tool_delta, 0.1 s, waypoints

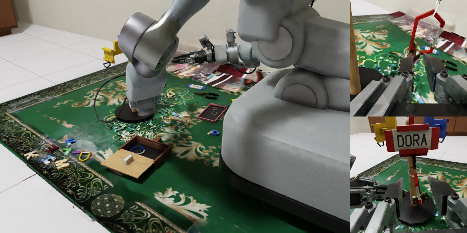R -1 435 1272, -97 17 18, 18 0 98, 37. L -71 510 1252, 12 21 97, 97 -24 -6, 15. Camera 696, 0 48 88, 100 1 0

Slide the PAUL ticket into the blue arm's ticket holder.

R500500500500500500501 L501500496500500501502
